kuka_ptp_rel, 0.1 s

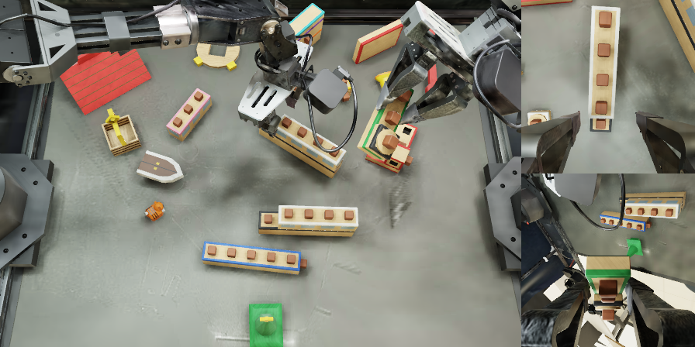R joints -26 -26 22 34 70 -111, 37 -146 311, -33 60 -73, -26 -80 -54, 31. L joints 19 29 -14 -10 69 57, 145 -21 96, -14 -18 -98, -85 52 2, 54. Camera -267 12 839, 38 0 -92, 1 -100 0

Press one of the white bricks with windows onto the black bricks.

R: PTP_REL {A1 0.02, A2 0.12, A3 -0.10, A4 -0.07, A5 0.09, A6 0.10}
R: GRIP(0.0)
L: PTP_REL {A1 -0.15, A2 0.50, A3 -0.69, A4 0.16, A5 0.16, A6 0.08}
